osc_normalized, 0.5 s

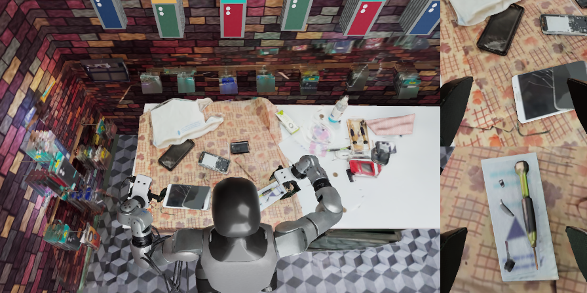R 239 -174 72, -26 57 -78, 93 36 -5, 82. L 218 287 173, 75 -28 -60, -35 -94 -1, 82. Camera -127 40 1065, 49 1 -87, -1 -100 -2

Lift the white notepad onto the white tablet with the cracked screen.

[-0.048, 0.077, -0.064, -0.068, -0.050, 0.137, -1.00, 0.000, 0.000, 0.000, 0.000, 0.000, 0.000, -1.00]
